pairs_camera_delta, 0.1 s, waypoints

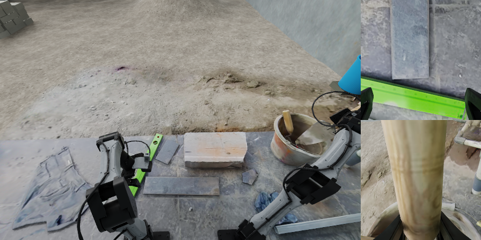R 726 -3 691, 60 -16 79, 56 79 -27, 33. L -183 256 725, 41 69 60, -4 67 -74, 98. Camera 868, -2 -66 -75

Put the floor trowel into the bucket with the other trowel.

R: position x=+8 y=+24 z=+64 rotation rx=-4.6 ry=-5.3 rz=-5.0 grip=-33 | L: position x=+0 y=+1 z=+1 rotation rx=+0.3 ry=+0.1 rz=-0.3 grip=+1
